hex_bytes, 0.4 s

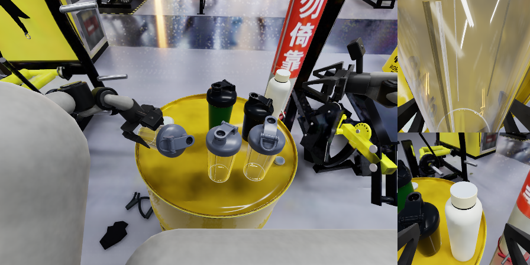R 344 308 531, -74 26 62, 65 0 76, 89. L -139 457 432, 46 89 -3, -55 26 -80, 75. Base. Camera 545, 0 71 70, 100 -1 0

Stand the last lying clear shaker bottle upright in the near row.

80080080080080080000B90F7DC7F48FDB0C63A9D6800800800
